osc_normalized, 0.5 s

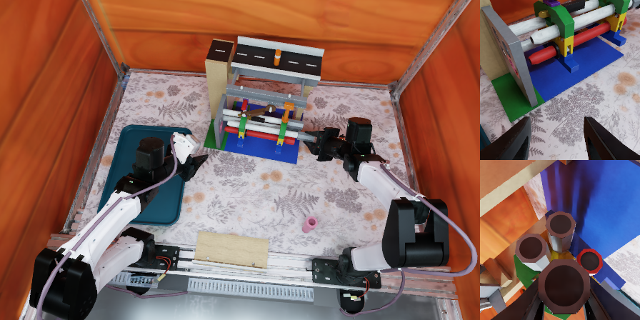R 389 -171 145, 59 63 -51, -70 8 -71, 28. L 285 160 171, 67 -61 -43, -67 -74 0, 42. Camera -135 19 940, 47 2 -88, 8 -100 2

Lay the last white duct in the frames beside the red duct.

[0.010, 0.077, 0.000, 0.000, 0.000, 0.000, 1.00, 0.000, 0.000, 0.000, 0.000, 0.000, 0.000, 0.06]
